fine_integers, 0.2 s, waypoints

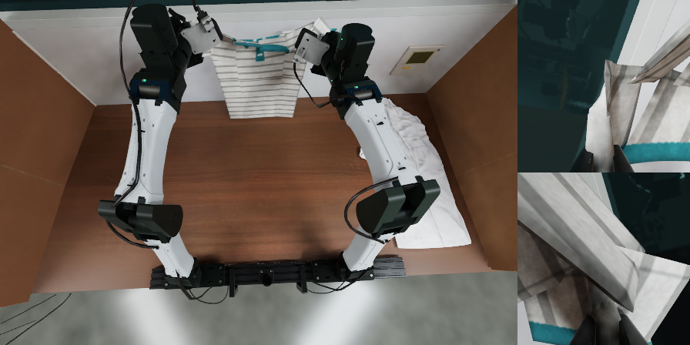R 607 -170 405, 98 7 -18, 19 -32 93, 13. L 597 188 456, 98 -5 -18, -18 -34 -92, 11. Camera 62 26 804, 37 -1 -93, -4 -100 -1
60724,-16957,40520,15802,12090,13905,1265,59730,18839,45639,-15996,11734,-13863,1129

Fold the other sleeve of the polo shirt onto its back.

60263,-17226,40441,15781,12060,13962,0,59726,18839,45658,-16002,11728,-13869,0
